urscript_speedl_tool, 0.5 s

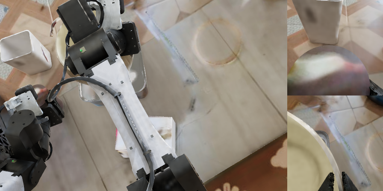R -174 642 357, 11 79 61, 99 -15 1, 11. L -446 753 249, -28 45 85, 95 0 31, 65. Camera 861, -20 93 30, 98 20 0

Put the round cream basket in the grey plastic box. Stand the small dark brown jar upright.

speedl(in_tool([-0.035, -0.014, 0.070, -0.06, 0.03, 0.02]), a=5) # right
rq_move(255) # right
speedl(in_tool([-0.016, 0.004, 0.012, -0.01, -0.01, 0.00]), a=5) # left
rq_move(189) # left
